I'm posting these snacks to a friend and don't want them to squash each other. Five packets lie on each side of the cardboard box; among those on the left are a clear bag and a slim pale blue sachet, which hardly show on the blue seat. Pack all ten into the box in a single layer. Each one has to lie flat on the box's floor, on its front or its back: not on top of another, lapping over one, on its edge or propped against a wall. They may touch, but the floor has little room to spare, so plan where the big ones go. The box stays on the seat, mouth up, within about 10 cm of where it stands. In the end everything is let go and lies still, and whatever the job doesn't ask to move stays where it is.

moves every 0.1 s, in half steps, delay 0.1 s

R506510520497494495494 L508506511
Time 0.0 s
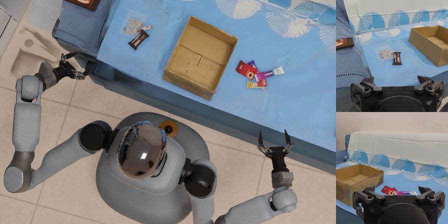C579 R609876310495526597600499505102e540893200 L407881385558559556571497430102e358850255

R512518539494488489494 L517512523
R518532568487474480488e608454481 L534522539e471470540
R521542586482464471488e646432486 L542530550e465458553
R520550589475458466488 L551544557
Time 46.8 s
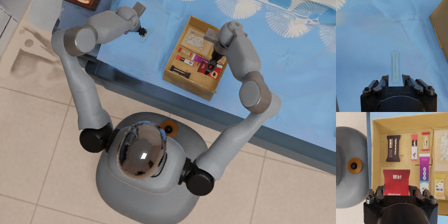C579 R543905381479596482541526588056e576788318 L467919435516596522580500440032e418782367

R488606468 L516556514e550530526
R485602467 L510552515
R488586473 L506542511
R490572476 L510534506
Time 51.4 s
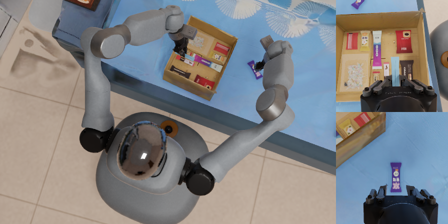C579 R609918389498600510590497544047e589793309 L517899398521597485458495410016e441777365

L503498501
L503498501
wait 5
R498518505 L498518501
R498534508498498501500 L497540499
R492556511497498504500 L494576494501498502500
R491566514497498504500e481544544 L491600491e485566544
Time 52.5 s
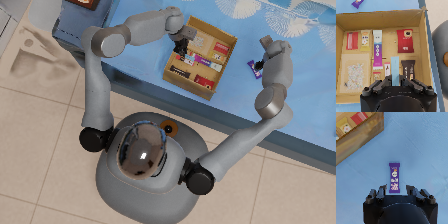C579 R610921391499600509590497544047e588795312 L518904399522597486458496409017e441780366

R492564511e479542541 L490610485e481580549
R501558502 L500602484
R503548501 L501584488
R498540501 L497570495
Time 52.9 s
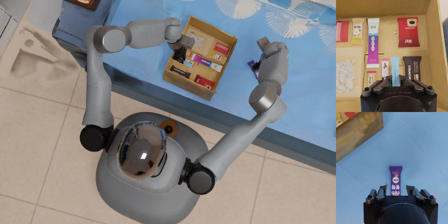C579 R609932393497600508589499545047e586802318 L517923397521597486458496409017e439792374

R496528502 L498550496e492544518
R495520503 L496536497e486540516
R495510503e488504511 L503514496
R494504501e488500511 L502504499
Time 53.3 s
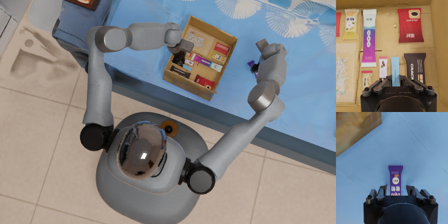C579 R609937393497600508590499544047e585806319 L516932397520597486458496409017e439800377

hold
hold
hold
hold
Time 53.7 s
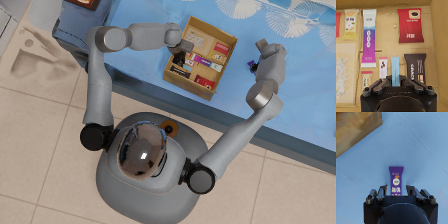C579 R608938393497600508589499545047e584806320 L516933397520597486458496409017e439800377

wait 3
R500500500501500502494 L500502500500500500514
R500500500501500502494 L500502500500500500510
R502500499498502501488 L500500500500500500507
R500500500498502501488
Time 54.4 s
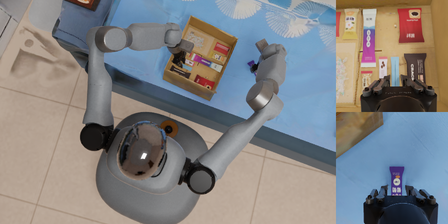C579 R608937393496600508589499545040e584806320 L516933397520597486458495409025e439800377

R501500502500500500488
R500502500500500500488
R500502500500500500488
R500502500500500500488
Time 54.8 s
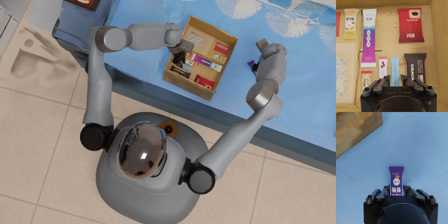C579 R608937393496600508590500544030e584806320 L516933397520597486458495409026e439800377

R500502500500500500494
R500502500500500500494
R500480500500500500494 L500480500
R500458500500500500504 L501460502
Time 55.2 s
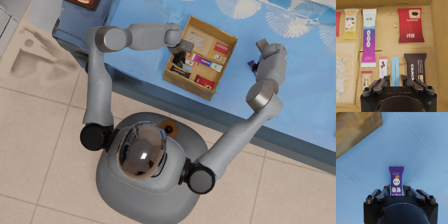C579 R608937393496600508590500544031e584804320 L516932397520597486458495409026e438799377

R500418500500494500500 L500426504
R498392501500488500500 L498404505e462456484
R477378503502480499500 L483390518e450450479
R455376501501472502500 L468388526
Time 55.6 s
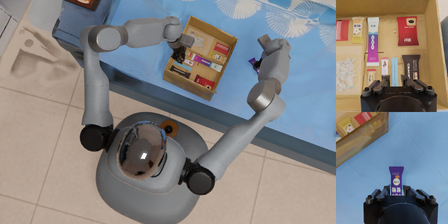C579 R606919393495600507586500551031e582794317 L514915398520597485458495409026e433791373

R418398496499466503500 L438406542507500505500
R402418495501464502500 L417426553510500510500
R377450491499460503500 L400454555510500515500
R368468491499460503500 L395468563513500516500
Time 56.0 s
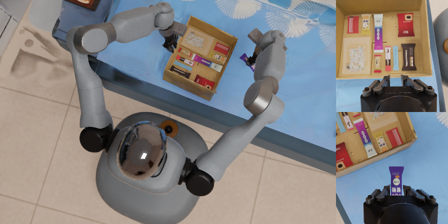C579 R588903392492600505570502571031e576781313 L500899408514599491458498409026e425782368

R363482489497462504500e487476489 L391478563511500517500
R366484490497464504500e495486491 L392482562511500517500
R367484493501470506500 L400486560509498513500e464498492
R381486493500474504500 L410486552507498510500e460504494
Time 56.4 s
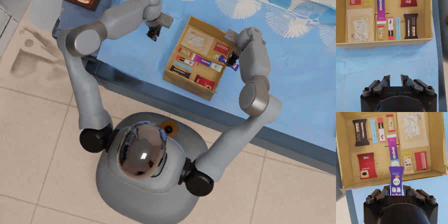C579 R562901390489599502551504586031e572776312 L479895420503600499457500410026e419778365

R412488492499482503500 L436490537506498506500
R439492496500490500500e504502498 L456492523
R472494499e513506495 L479496511
R482496500 L489500506
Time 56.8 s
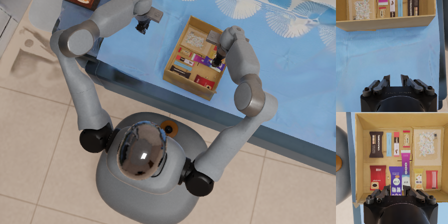C579 R550899389488599501544505590031e570774313 L469894426500600502458502409026e415779364

hold
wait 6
R502520499
R502540499
R499576494
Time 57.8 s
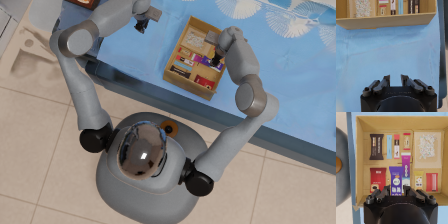C579 R549902389488599502544504590031e572778314 L469894426500600502458501409026e414779364

R498600492497500504500e529566530
R498610488e532576531
R495606491
R493586495
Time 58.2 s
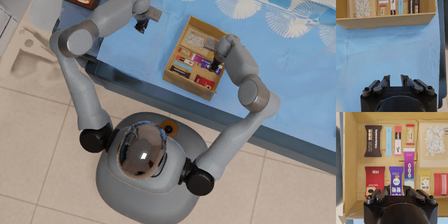C579 R549919388487599501544505590031e575787318 L469894426500600502458501409026e414779364

R494572494
R498550496
R498536496e513532507
R502518499499500498514e512520501
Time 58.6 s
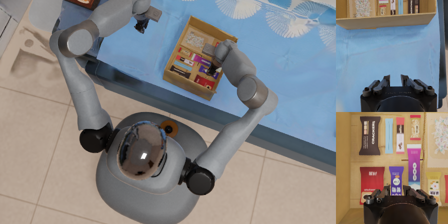C579 R549932387487599500543505590031e577795322 L469894426500600502458501409026e414779364

R496506502500500500510
R499500503500500500507
hold
hold
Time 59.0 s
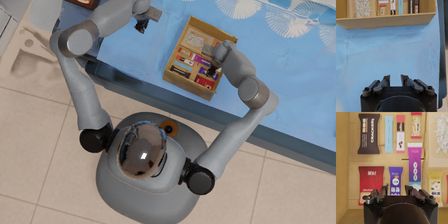C579 R549932387487599500544505590040e578796322 L469894426500600502458501409026e414779364

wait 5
R500478500
R501452502
R506410506
R510382506
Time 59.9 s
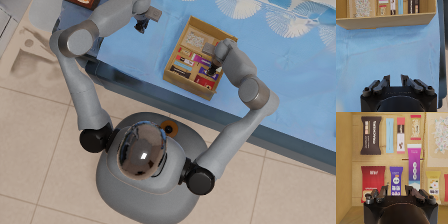C579 R549927387487599499544507590040e577793320 L469894426500600501458501409026e414779364

R524364503505500497500
R536360499505500493500
R552374488502500487500
R562390485501498481500
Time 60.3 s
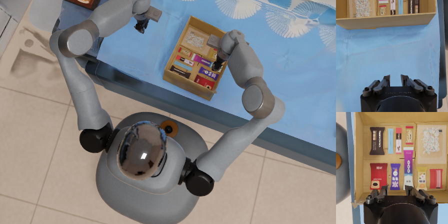C579 R555899386491600500543504590040e577778310 L469894426500600501458501409026e414779364

R556424482501500486500
R543448486502500492500
R524478490
R510492497
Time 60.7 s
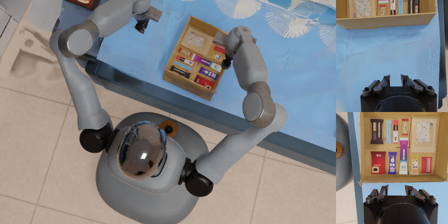C579 R563888383498600501543500590040e575770303 L469894426500600501458501409026e414779364

hold
hold
hold
hold
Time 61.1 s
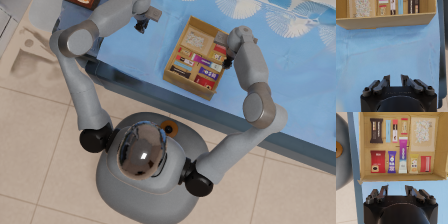C579 R563888383498600501543500590040e575769303 L469894426500600501458501409026e414779364

hold
hold
hold
hold
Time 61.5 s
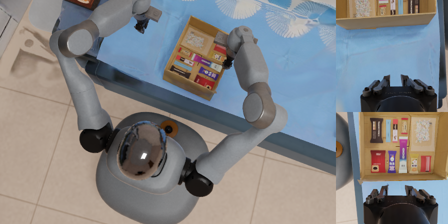C579 R563888383498600501543500590040e575769303 L469894426500600501458501409026e414779364

hold
hold
hold
hold
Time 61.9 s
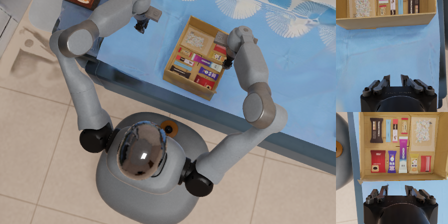C579 R563888383498600501543500590040e575769303 L469894426500600501458501409026e414779364

done
